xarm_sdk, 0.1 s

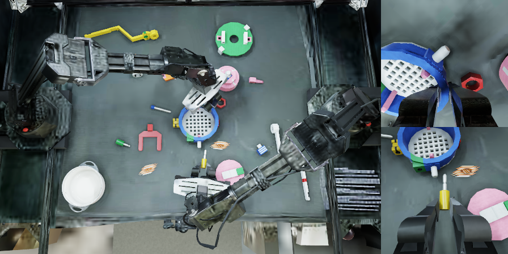R -154 -40 59, 62 -8 -78, -13 -99 -1, 13. L 31 -67 29, -19 -15 -97, 73 -69 -4, 7. Camera -264 -1 990, 24 0 -97, -1 -100 0
right.set_servo_cartesian([-153.8, -40.4, 59.5, -179.6, -38.6, -8.0])
right.set_gripper_position(166)
left.set_servo_cartesian([31.0, -67.0, 29.2, -177.9, 14.1, 47.0])
left.set_gripper_position(89)

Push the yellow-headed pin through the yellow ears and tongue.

right.set_servo_cartesian([-138.8, -10.8, 67.8, -179.3, -40.4, -5.0])
right.set_gripper_position(0)
left.set_gripper_position(0)
